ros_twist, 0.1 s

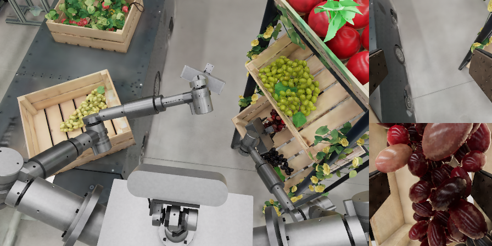R 612 -340 23, 73 -46 -50, -67 -58 -45, 77. L 586 -16 386, 67 -7 -74, -27 -95 -16, 78. Camera -155 -25 1313, 49 6 -87, 13 -99 0

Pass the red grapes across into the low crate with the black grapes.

right_twist: {linear: {x: -0.175, y: 0.131, z: 0.141}, angular: {x: 0.00, y: 0.00, z: 0.00}}
right_gripper: {position: 0.078}
left_twist: {linear: {x: 0.000, y: 0.000, z: 0.000}, angular: {x: 0.00, y: 0.00, z: 0.00}}
left_gripper: {position: 0.078}
